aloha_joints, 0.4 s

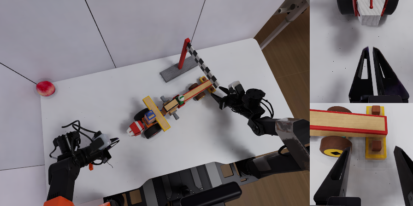R joints 2 98 -22 -47 18 -2, 369 -263 65, 80 34 -50, 33 -94 -12, 53. L joints 5 89 -52 34 -49 68, 260 227 116, 25 -73 -64, -94 -34 2, 6. Camera 177 86 823, 27 -7 -96, -26 -97 0
[0.091, 1.555, -0.909, 0.590, -0.858, 1.192, 0.06, 0.034, 1.706, -0.390, -0.824, 0.322, -0.041, 0.56]

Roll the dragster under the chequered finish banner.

[0.091, 1.555, -0.909, 0.590, -0.858, 1.192, 0.06, 0.014, 1.764, -0.394, -0.863, 0.346, -0.055, 0.57]
